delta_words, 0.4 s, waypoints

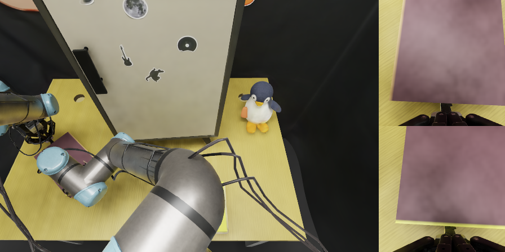R -418 854 275, -14 98 11, 62 0 78, 0. L -611 853 461, 15 98 -12, -62 0 -78, 0. Camera 902, -1 85 53, 100 1 0

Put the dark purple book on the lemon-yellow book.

R right 28 up 8 near 3 ccw 2 tipleft 1 close 1 L right 28 near 17 ccw 2 close 1
